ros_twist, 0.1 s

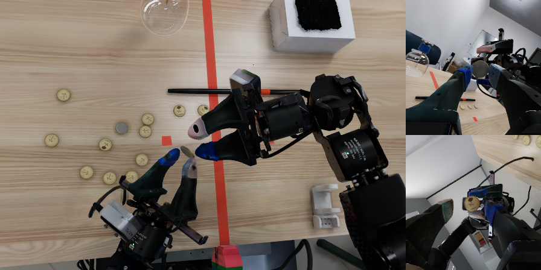R 247 88 202, -21 93 -29, -39 -35 -85, 42. L 228 107 199, 81 -38 43, -58 -62 53, 24. Camera 151 201 701, 20 -24 -95, -6 -97 23

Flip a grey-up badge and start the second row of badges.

right_twist: {linear: {x: -0.020, y: 0.020, z: 0.001}, angular: {x: 0.00, y: 0.00, z: 0.00}}
right_gripper: {position: 0.043}
left_twist: {linear: {x: 0.000, y: 0.000, z: 0.000}, angular: {x: 0.00, y: 0.00, z: 0.00}}
left_gripper: {position: 0.012}
